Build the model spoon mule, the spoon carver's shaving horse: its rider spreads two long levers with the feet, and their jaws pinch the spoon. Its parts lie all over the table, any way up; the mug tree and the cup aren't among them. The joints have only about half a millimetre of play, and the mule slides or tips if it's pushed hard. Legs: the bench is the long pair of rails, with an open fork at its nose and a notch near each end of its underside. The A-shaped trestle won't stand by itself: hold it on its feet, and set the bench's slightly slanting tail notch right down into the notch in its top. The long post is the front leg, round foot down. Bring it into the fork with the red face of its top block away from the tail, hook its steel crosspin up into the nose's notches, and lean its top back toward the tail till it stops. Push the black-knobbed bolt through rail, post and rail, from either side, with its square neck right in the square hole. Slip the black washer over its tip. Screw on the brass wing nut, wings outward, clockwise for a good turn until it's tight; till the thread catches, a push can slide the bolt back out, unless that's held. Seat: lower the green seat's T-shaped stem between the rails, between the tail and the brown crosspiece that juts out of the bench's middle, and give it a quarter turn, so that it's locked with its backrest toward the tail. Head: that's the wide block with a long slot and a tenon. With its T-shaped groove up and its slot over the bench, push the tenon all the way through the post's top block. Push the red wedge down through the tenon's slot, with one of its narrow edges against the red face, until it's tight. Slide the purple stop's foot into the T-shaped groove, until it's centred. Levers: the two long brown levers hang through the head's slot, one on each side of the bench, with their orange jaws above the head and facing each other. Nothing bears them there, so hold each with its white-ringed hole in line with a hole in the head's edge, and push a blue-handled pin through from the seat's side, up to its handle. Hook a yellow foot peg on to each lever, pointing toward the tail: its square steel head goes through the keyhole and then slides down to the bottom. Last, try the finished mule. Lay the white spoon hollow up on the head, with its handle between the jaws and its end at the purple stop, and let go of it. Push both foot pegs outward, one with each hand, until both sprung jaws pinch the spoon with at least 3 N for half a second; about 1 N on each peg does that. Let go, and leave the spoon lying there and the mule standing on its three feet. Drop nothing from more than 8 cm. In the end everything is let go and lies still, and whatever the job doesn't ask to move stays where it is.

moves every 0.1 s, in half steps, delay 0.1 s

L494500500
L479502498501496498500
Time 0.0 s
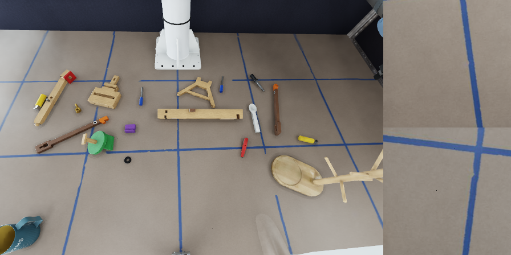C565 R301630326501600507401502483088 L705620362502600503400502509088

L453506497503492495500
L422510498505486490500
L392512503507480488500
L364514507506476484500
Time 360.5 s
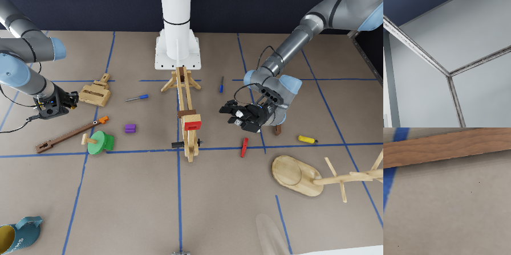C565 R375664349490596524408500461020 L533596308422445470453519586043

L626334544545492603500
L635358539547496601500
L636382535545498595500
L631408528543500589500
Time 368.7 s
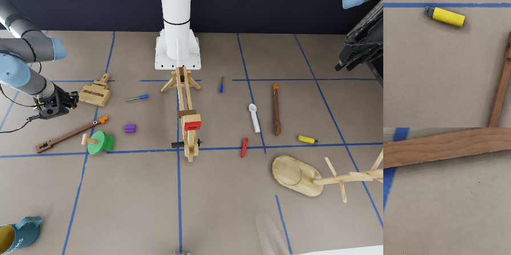C565 R375664350490596524408500461020 L645604359500600500400500496043

hold
hold
hold
hold
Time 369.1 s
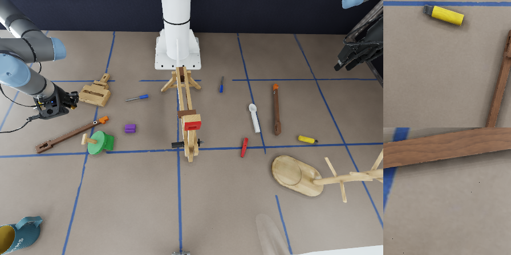C565 R375664350490596524408500461020 L645605360500600500400500495043

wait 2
R529496493498498494490
R610486478495496483490
R731462463490492465490
R716466467493494469490
R818434468490490453490
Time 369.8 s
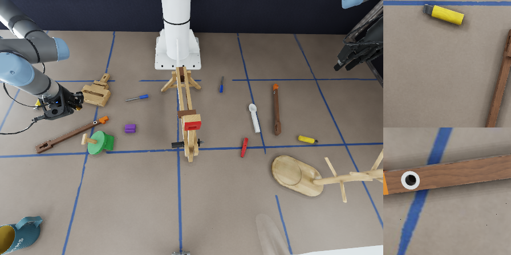C565 R387662347496597522409505459020 L645605360500600500400500495043

R751444480494492464490
R844400492493490448490
R769418499494492460490
R702434505497494470490
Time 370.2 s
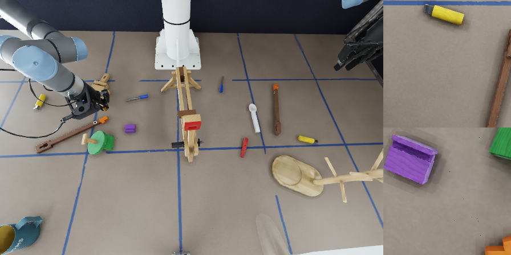C565 R421654343512597519412519456020 L645605360500600500400500495043

R770392524498490457490
R709414523500492466490
R796358549502488451490
R732384544501490462490
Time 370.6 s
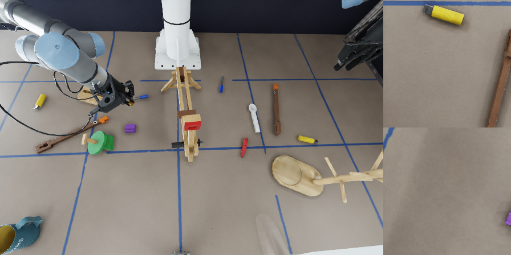C565 R451643345527595518418532453020 L645605360500600500400500495043

R772344567503488453490
R702378555504490465490
R708362568506488463490
R671380562505490469490
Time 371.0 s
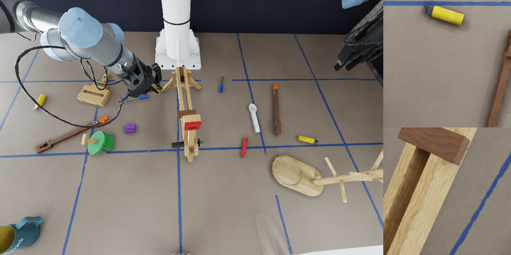C565 R481627351542588520427546449020 L645605360500600500400500495043

R625410548503492476490
R581442534502494485490
R544470520502498491490
R522486512
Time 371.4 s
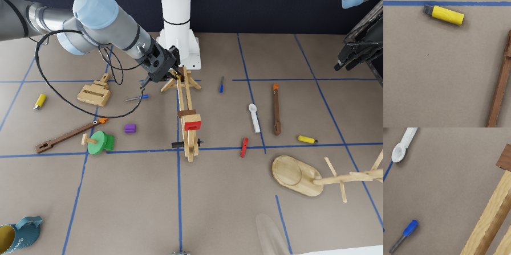C565 R497615356551583523434554448020 L645605360500600500400500495043

R512494507
R506498505
R503500503
hold
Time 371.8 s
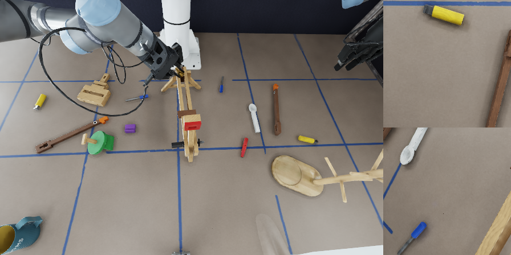C565 R499614357552582523435556448020 L645605360500600500400500495043

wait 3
R504506499501502502490
R520518498506506505490
R545536497511516509490
R576556496517528514490
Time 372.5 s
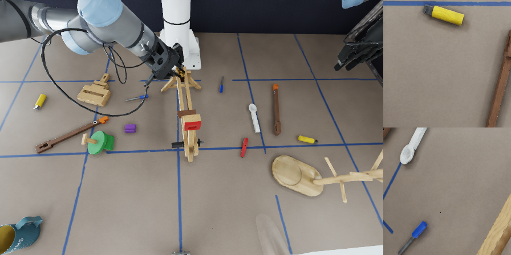C565 R500615358552582524435556449020 L645605360500600500400500495043

R608578497523538520490
R637594503528550525490
R661608515532558530490
R679616528536566535490
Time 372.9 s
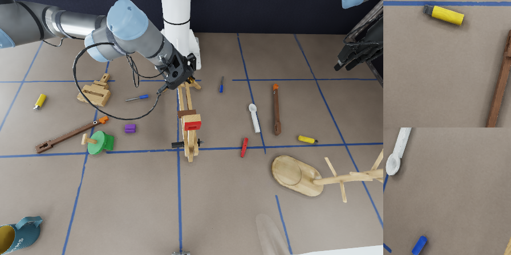C565 R512624357549584524424554464020 L645605360500600500400500495043

R690620544536572537490
R695618559535576540490
R695612573533576540490
R688602586531576541490
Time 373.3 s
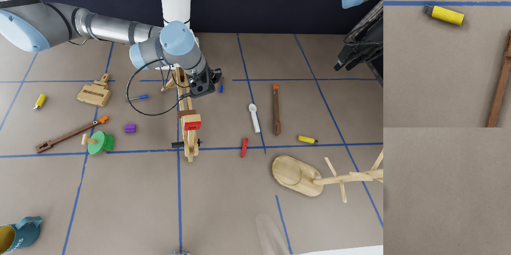C565 R534638362542588524410544496020 L645605360500600500400500495043

R676590594528574540490
R661576598525570536490
R642562598520564534490
R619548592517554528490
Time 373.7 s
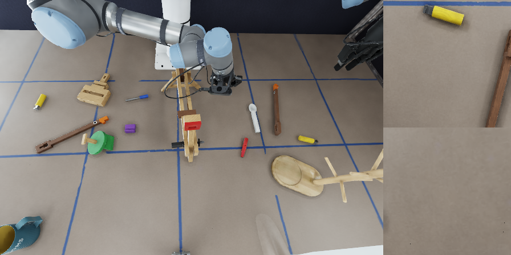C565 R555650372534591523408527529020 L645605360500600500400500495043

R594536578513544523490
R568524559510532518490
R542514537505520511490
R525506522502512508490
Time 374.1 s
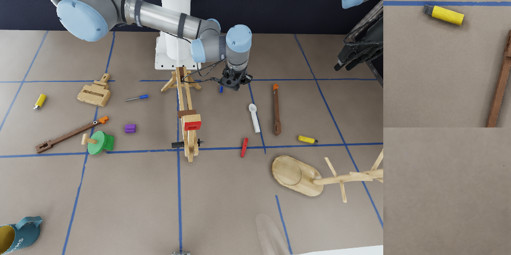C565 R568655382529593522414515548020 L645605360500600500400500495043

R514502511501506504490
R507500504
hold
hold
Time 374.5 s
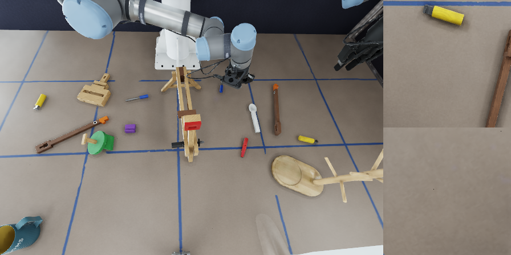C565 R570656384528593522415513551020 L645605360500600500400500495043

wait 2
R501506504501504502490
R504512507501506504490
R506520515500512508490
R508526521501514510490
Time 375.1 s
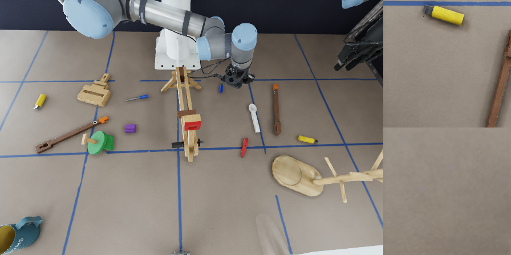C565 R570656385527594522416512553020 L645605360500600500400500495043

R511530524502516512490
R510534526502518514490
R510536528502518514490
R509536529502520514490
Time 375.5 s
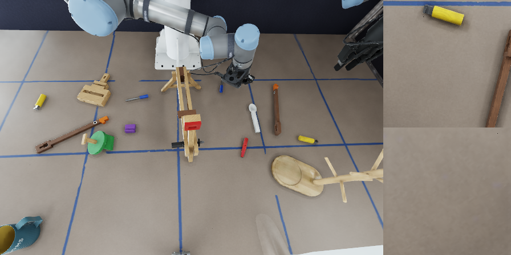C565 R571660387524595521419508558020 L645605360500600500400500495043

R509538529502518514490
R507538529502518514490
R507540523501514510490
R505542517500510508490
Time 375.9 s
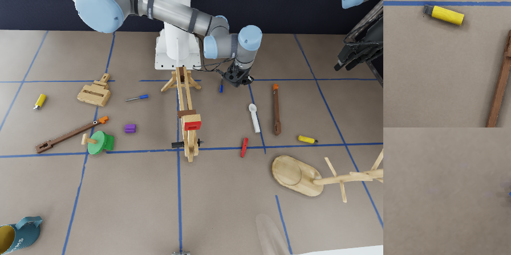C565 R572664391520596520424502565020 L645605360500600500400500495043

R503540510499506504490
R502536506
R501530502
R501526502
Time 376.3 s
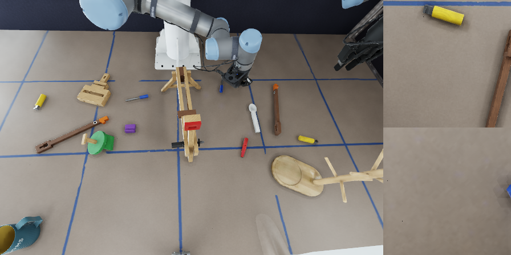C565 R573669392518597519426500567020 L645605360500600500400500495043

R500522500
R500518500
R500512500
R500508500
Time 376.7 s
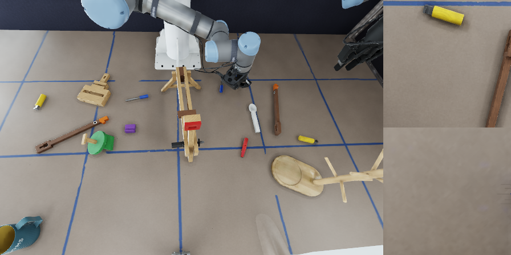C565 R573672392518597519426500567020 L645605360500600500400500495043

R500504500502500499514
R500502500502500499514
R500502500502500499514
R502500499500500500514
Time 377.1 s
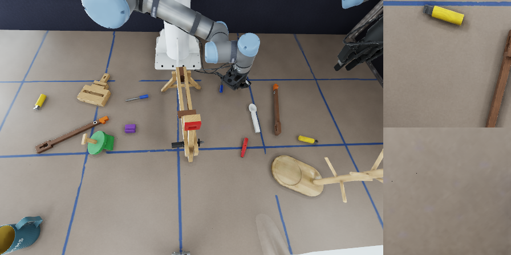C565 R573672393518597519426500567023 L645605360500600500400500495043

R501500498500500500507
hold
hold
hold
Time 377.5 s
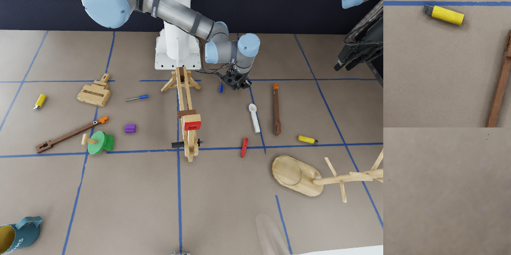C565 R573673393518596520426500567034 L645605360500600500400500495043

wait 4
R498492499
R498486499
R494474495
R490470495
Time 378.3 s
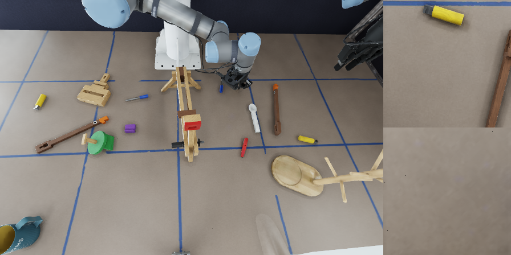C565 R573671392518596519426500567034 L645605360500600500400500495043

R488464493
R488462493
R487462491
R489464493
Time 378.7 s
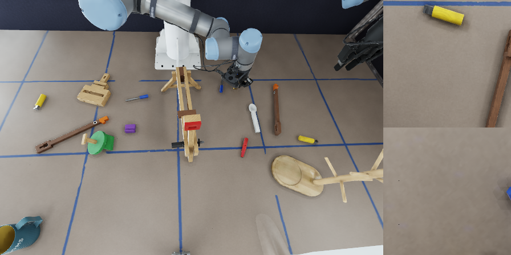C565 R572667391518596519426500567034 L645605360500600500400500495043

R489468493
R490472495
R493482496
R493490498
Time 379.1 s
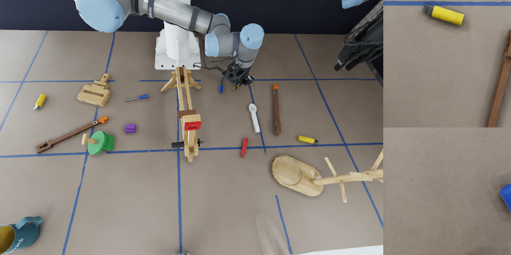C565 R572663390518596519426500567034 L645605360500600500400500495043

R496496499
R496500499
R496502501
R496502501
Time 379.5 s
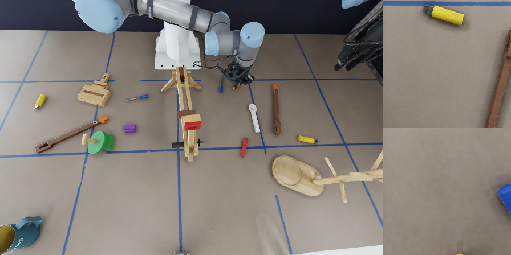C565 R571661390518596519426500567034 L645605360500600500400500495043

R496502501
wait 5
R499496496
R498492494
R495488491
R494486487
R494486487
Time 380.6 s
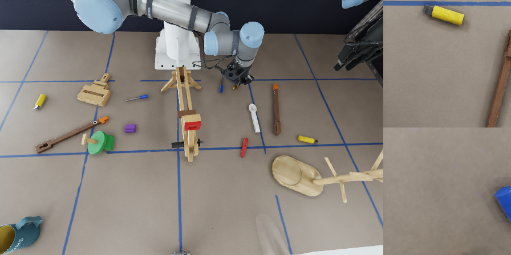C565 R571661390518596520426500567034 L645605360500600500400500495043

R494486487
R495490491
R496494495
R499496496
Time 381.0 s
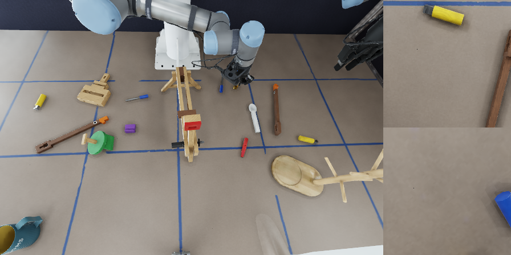C565 R570659388518596520426500567034 L645605360500600500400500495043

hold
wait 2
R494480479
R473426431
R443356373
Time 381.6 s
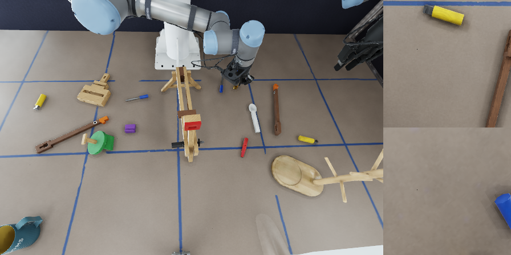C565 R569658387518596520426500567034 L645605360500600500400500495043

R407294329
R417322356
R405312361
R417344395
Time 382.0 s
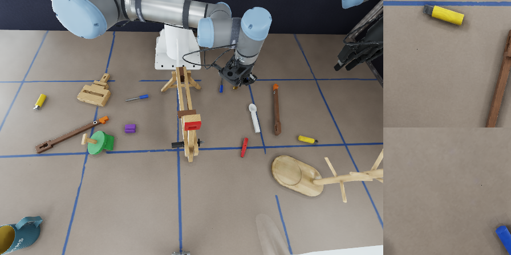C565 R561639370518596519426500567034 L645605360500600500400500495043

R438386426
R459426454
R476460476
R488482489
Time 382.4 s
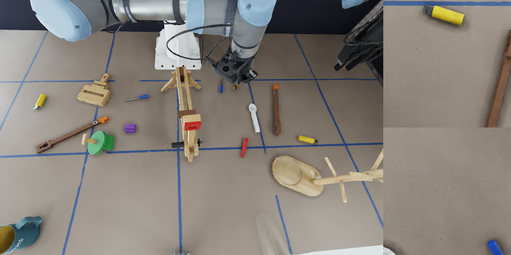C565 R554624361518596519426500567034 L645605360500600500400500495043

R494492495
hold
hold
hold
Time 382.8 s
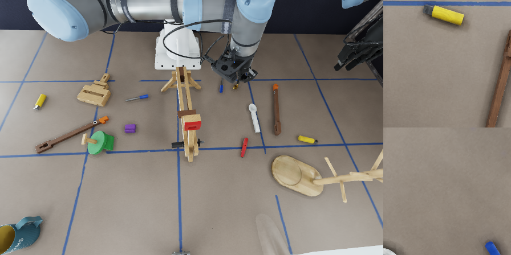C565 R552621359518596520426500567034 L645605360500600500400500495043

R502504501
R502504501
R502504501
hold
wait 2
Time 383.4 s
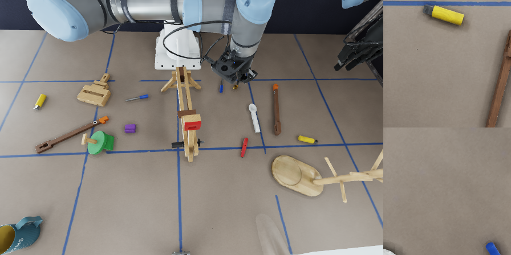C565 R552622359518596519426500567034 L645605360500600500400500495043

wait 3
L494506502502502499500
L479524506503510497500
L456550513504520493500
L426580524505534488500
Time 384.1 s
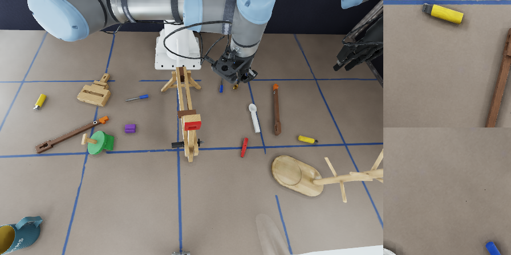C565 R552622359518596520426500567034 L644606360500600500400500497043

L395608540506546486500
L365630559506556486500
L340646579505566488500
L318652602504572493500
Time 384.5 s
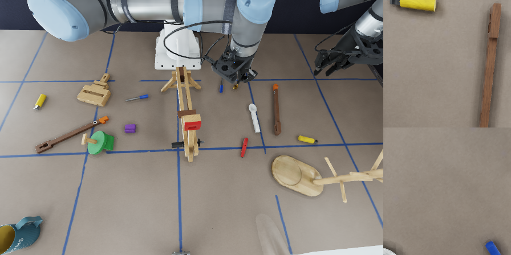C565 R552622359518596520426500567034 L633617364506600502401506514043

L354616585501556496500
L345612603500556500500
L339606619500556506500
L328604639501556510500
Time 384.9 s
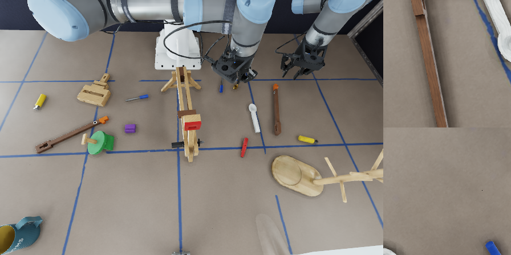C565 R552622359518596520426500567034 L614634375509600501408508539043

L327596654500556515500
L337580655501550516500
L362562639501540516500
L397542610502530514500
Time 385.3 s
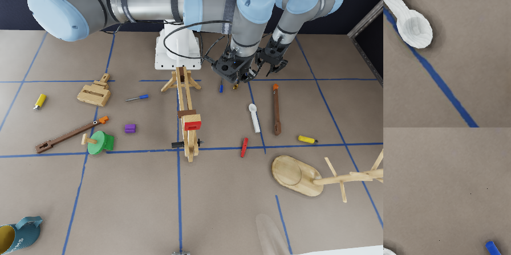C565 R552622359518596520426500567034 L593645392505600500420504559043

L434524574501518510500
L463514544502510506500
L482506522
L491502511
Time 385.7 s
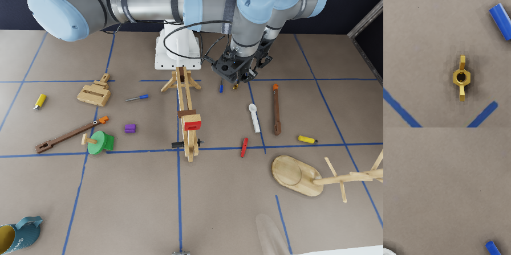C565 R552622359518596520426500567034 L584649403500600500426500567043

L495500506
hold
hold
hold
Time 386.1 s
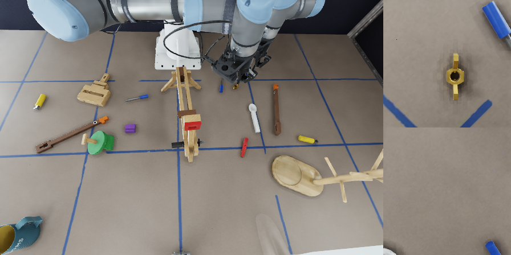C565 R552622359518596520426500567034 L583650404500600501426499567043

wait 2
L490524486
L460576456
L430622425499502502500
L420632415
L435604430
L457568452
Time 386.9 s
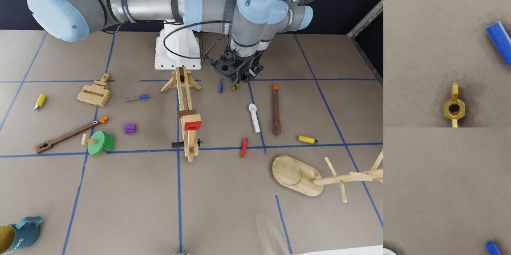C565 R552622359518596520426500567034 L576661397499600500426499568043

L475536472
L489518484
L495508491
L498504494
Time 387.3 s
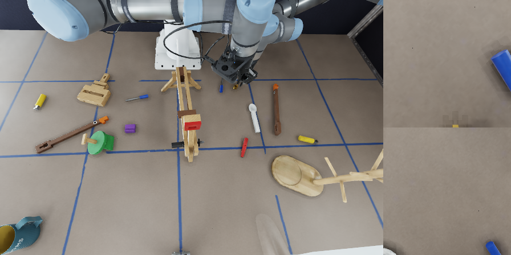C565 R552622359518596520426500567034 L572667393498600500427499568043

hold
hold
hold
hold
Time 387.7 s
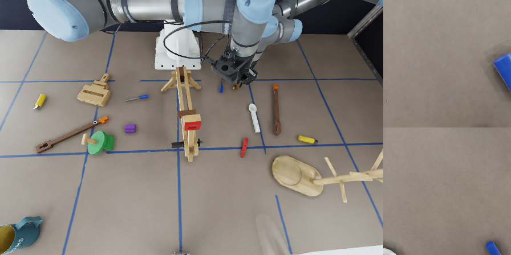C565 R552622359518596520426500567034 L572668392498600500427499568043

hold
L501504502500500500491
L501510502500500500491
L501520502500500500491
L501528502
L501532502500500500495
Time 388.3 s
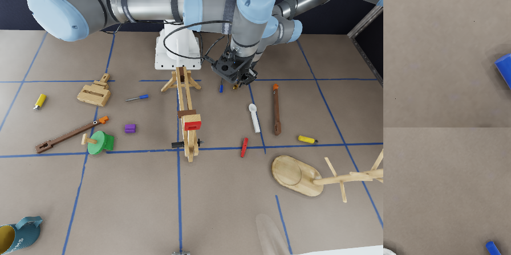C565 R552622359518596520426500567034 L572668392498600500427499568036

L499534502
L499530502
L499524502
L499520502
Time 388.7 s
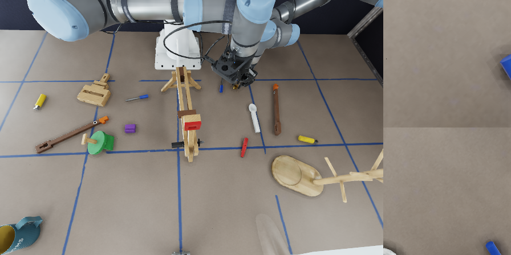C565 R552622359518596520426500567034 L572672392498600500427499568034

L499516502
L499512502
L499508502
L499504502502500499466
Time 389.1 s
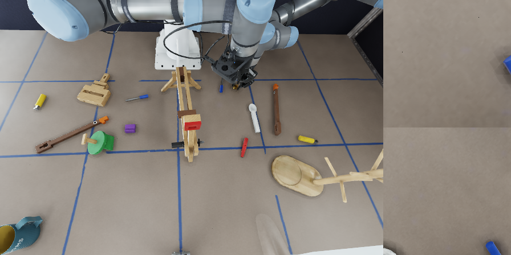C565 R552622359518596520426500567034 L572674392498600500427499568034

L499502502500500500466
L499502502500500500466
hold
L499500502500500500474
